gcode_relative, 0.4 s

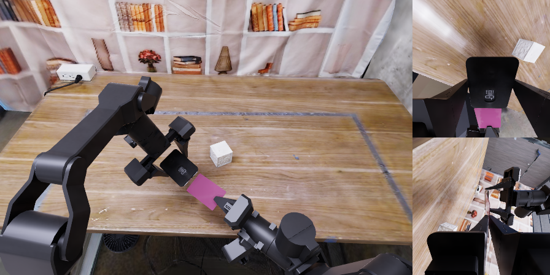R 329 2 127, 66 75 -8, -20 27 94, 0. L 427 115 130, 7 -38 -92, 67 -67 33, 60. Camera 50 28 644, 68 1 -73, 2 -100 0

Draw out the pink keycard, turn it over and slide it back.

T1 G91 G1 X4.2 Y2.5 Z0.9 A0.2 B-0.1 C0.1 S0.0
T2 G91 G1 X0.0 Y0.0 Z0.0 A0.0 B0.0 C0.0 S19.9
